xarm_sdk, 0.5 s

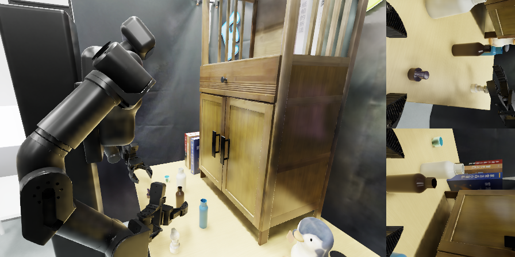R 173 -82 117, 64 72 -29, 75 -67 0, 91. L 88 255 63, 29 -87 -40, -95 -32 1, 77. Camera -26 -759 644, 37 89 -27, 92 -39 0
right.set_servo_cartesian([172.7, -81.7, 117.1, -179.3, -73.3, 47.6])
right.set_gripper_position(732)
left.set_servo_cartesian([88.2, 254.8, 62.8, 178.8, -66.4, -70.4])
left.set_gripper_position(620)

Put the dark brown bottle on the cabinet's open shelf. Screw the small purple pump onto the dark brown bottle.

right.set_servo_cartesian([168.7, -62.8, 111.6, -180.4, -74.7, 49.9])
right.set_gripper_position(727)
left.set_servo_cartesian([79.4, 243.4, 54.5, 179.1, -67.6, -73.1])
left.set_gripper_position(612)
